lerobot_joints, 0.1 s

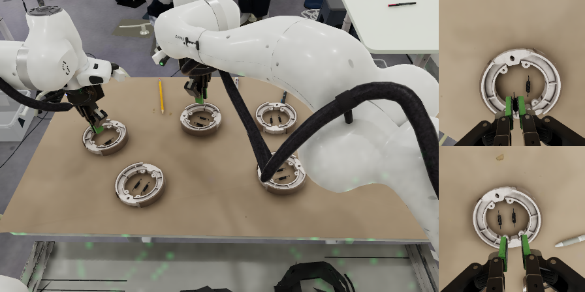R joints 49 49 -20 -55 16 102 -31, 599 68 90, -1 0 -100, 92 -38 -1, 17. L joints -4 2 -1 -131 0 134 33, 516 362 52, 0 0 -100, -62 -78 0, 6. Camera -124 -6 705, 66 2 -75, 1 -100 -2
{"right_j1.pos": 49.0, "right_j2.pos": 48.7, "right_j3.pos": -19.8, "right_j4.pos": -55.0, "right_j5.pos": 15.9, "right_j6.pos": 101.9, "right_j7.pos": -31.1, "right_grip.pos": 20, "left_j1.pos": -4.5, "left_j2.pos": 1.8, "left_j3.pos": -0.6, "left_j4.pos": -131.4, "left_j5.pos": 0.4, "left_j6.pos": 133.9, "left_j7.pos": 32.6, "left_grip.pos": 8}

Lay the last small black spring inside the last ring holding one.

{"right_j1.pos": 49.0, "right_j2.pos": 48.6, "right_j3.pos": -19.8, "right_j4.pos": -54.7, "right_j5.pos": 15.6, "right_j6.pos": 101.5, "right_j7.pos": -31.0, "right_grip.pos": 21, "left_j1.pos": -4.6, "left_j2.pos": 5.0, "left_j3.pos": -1.0, "left_j4.pos": -130.4, "left_j5.pos": 0.5, "left_j6.pos": 136.2, "left_j7.pos": 35.7, "left_grip.pos": 0}
